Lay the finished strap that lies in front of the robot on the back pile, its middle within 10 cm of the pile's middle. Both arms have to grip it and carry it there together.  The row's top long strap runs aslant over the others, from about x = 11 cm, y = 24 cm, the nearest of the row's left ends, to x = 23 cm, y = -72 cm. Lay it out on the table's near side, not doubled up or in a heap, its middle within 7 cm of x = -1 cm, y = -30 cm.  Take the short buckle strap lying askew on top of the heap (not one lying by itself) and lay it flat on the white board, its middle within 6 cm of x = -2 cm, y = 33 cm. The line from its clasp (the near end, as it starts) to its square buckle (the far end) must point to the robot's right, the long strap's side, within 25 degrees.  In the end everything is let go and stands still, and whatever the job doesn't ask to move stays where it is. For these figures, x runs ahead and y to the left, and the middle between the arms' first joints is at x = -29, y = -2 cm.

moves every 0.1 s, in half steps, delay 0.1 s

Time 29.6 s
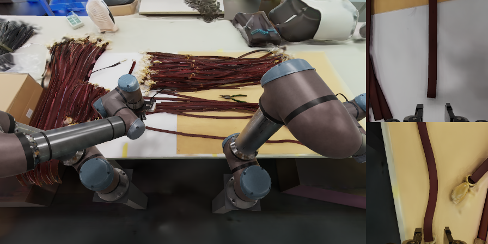C560 R663723354500600499518501598030 L441723378501600501489501401030

R500446500 L413470501509396489500
R500448500 L404478499509390489500
R500450500 L400482500509388489500
R500448500 L396484500509386489500
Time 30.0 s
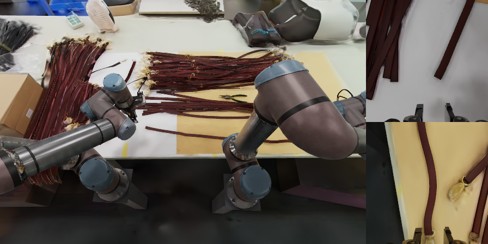C560 R663716354500600499518501598030 L430719379504600507532505405030

R498448501 L394486500511386488500
R498448501 L394486500511384488500
R498448501 L394486502511384488500
R500448500 L394486502511384488500
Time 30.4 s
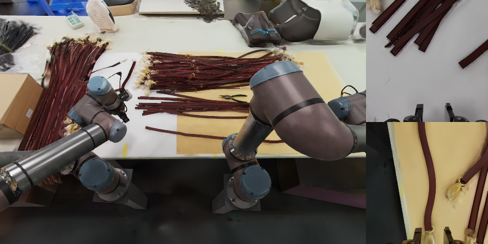C560 R663710354500600499518501598030 L417718378504599513572506431030

R500450500 L394486502511386488500
R500452500 L394486500511386488500
R500456500 L394488500511386488500
R500458500 L396492500509388489500
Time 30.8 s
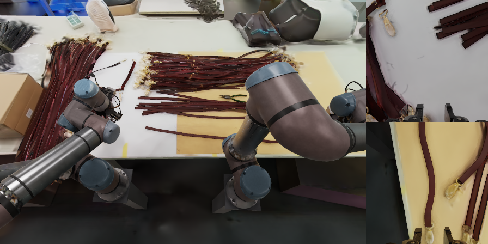C560 R663704354500600499518501598030 L405716379501598519596504473030

R500460500 L400496500509388489500
R500448500 L394508500508416491500
R500434500 L385518501505442494500
R500436500 L389530499503468497500
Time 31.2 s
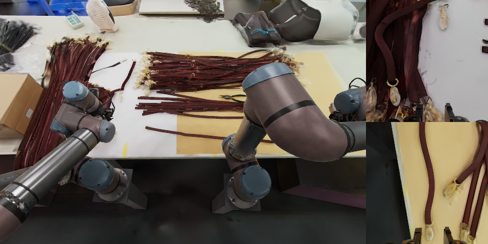C560 R663699354500600499518501598030 L392716379497598522599500514030

R500442500 L396536500502484499500
R498460501 L425530499502494499500
R498474501 L449522498
R498486501 L472512498
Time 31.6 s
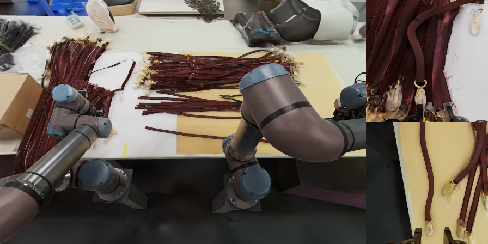C560 R663693354500600499518501598030 L381720379495597522598500521030

R500492500 L485506498
R500496500 L494504500
hold
hold
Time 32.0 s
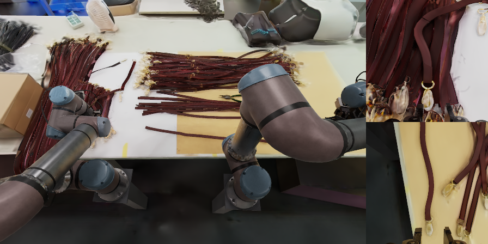C560 R663692354500600500518501598030 L379721379496597523598500521030

hold
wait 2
L497518505500498500500
L493536511
L488558516500496500500
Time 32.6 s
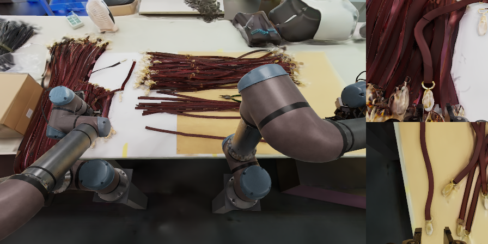C560 R663692354500600500518501598030 L379722379496597523598500521030

L485574519500494500500
L486572517
L487566514
L492554509
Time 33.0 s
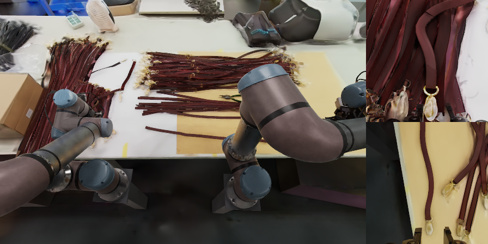C560 R663692354500600500518501598030 L377730381495597522597500523030

L495546506
L497532503500498500470
L499522502500498500470
L499512502500498500470
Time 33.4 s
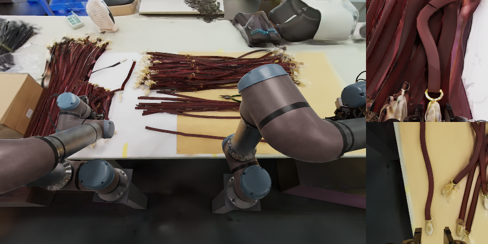C560 R663692354500600500518500598030 L377735382495597522597500524025

L498508501
L500504500500500500479
L500502500498500501480
L500502500498500501481
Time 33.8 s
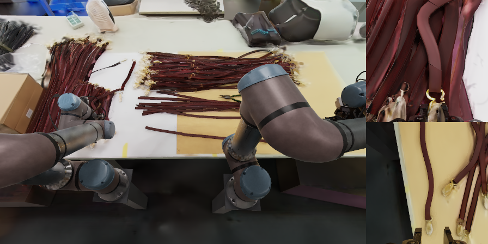C560 R663692354500600500518500598030 L377736382495597522597499524019

L500500500498500501481
hold
hold
hold
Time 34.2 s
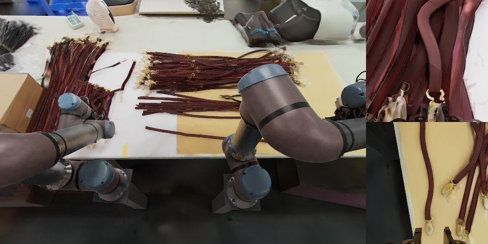C560 R663692354500600500518500598030 L377736382495597522597500524018

hold
hold
hold
hold
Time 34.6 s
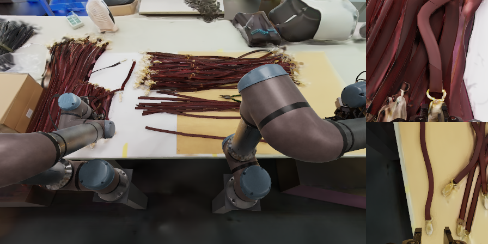C560 R663692354500600500518500598030 L377736382495598522597500524018

hold
L500476506
L499454511
L498422521
L498396528
L497380538
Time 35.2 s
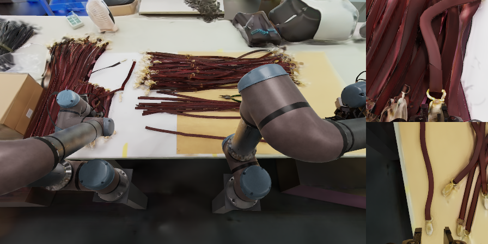C560 R663692354500600500518500598030 L377730384495598521597500524018

L499370546
L503362566493500498490
L505358582489500497490
L513356600484500496490
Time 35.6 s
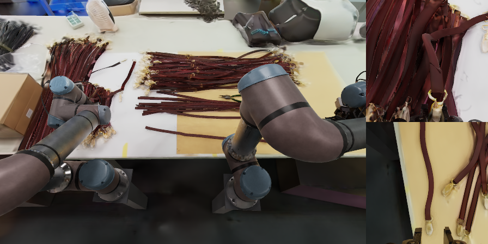C560 R663692354500600500518501598030 L377715390495598520597500524018

L518356611482500495490
L532356624482500495490
L544356633482500495490
L559354630482500495490
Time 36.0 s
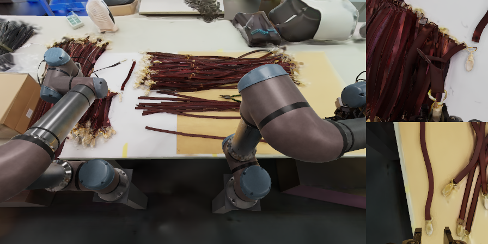C560 R663692354500600500518501598030 L380697404497599513597500524018

L571352627482502495490
L592346592484508496490
L607342558484516496490
L626358502485528498490
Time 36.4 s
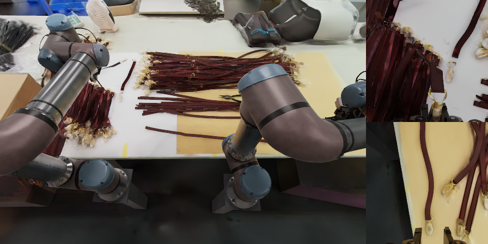C560 R663692354500600500518501598030 L389679418499600505598500522018

L641376456487536498490
L651412410487548500490
L655440377492558500490
L657466355492564502490
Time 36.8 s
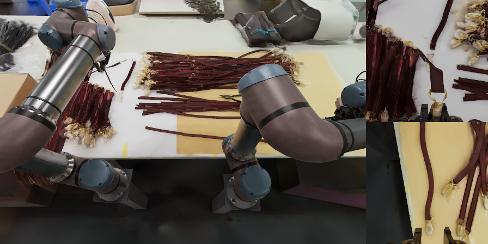C560 R663692354500600500518501598030 L406665412500600500600500506018

L658486343494568502490
L656496337494570502490
L656502335494570502490
L655504333494570502490
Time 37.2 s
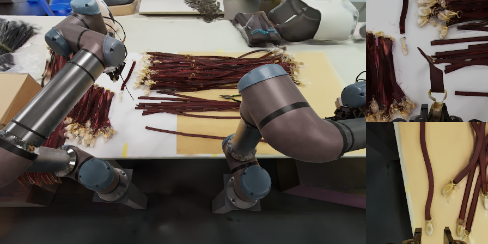C560 R663692354500600500518501598030 L426663393498600497597501478018

L655506333494570502490
L655506333494570502490
L654506331494570502490
L648510337494568502490
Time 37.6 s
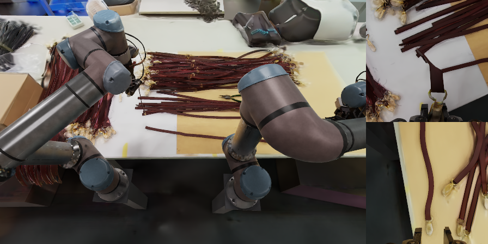C560 R663692354500600500518501598030 L445663373497600496587501450018

L643514343494566502490
L628524362494552502490
L614534379496536501490
L601548397498522501490
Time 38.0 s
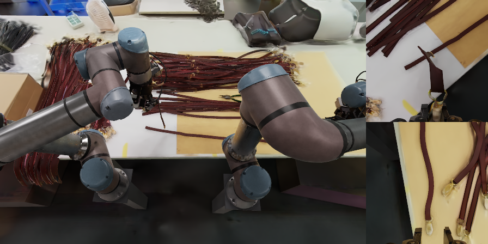C560 R663692354500600500518501598030 L461665355494600494571500430018

L594558410498512501490
L580560424
L569558436
L548544457
